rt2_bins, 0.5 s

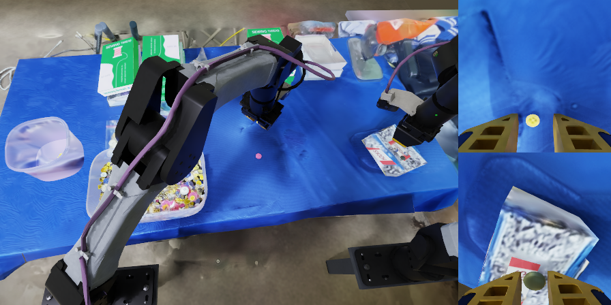R 273 -376 68, 0 0 -100, 66 -75 0, 15. L 375 -52 13, 12 -11 -99, -68 -73 0, 22. Camera 16 84 552, 44 -7 -89, -8 -100 4

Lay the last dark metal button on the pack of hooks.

0 127 128 128 128 131 128 186 128 128 129 127 128 128 246
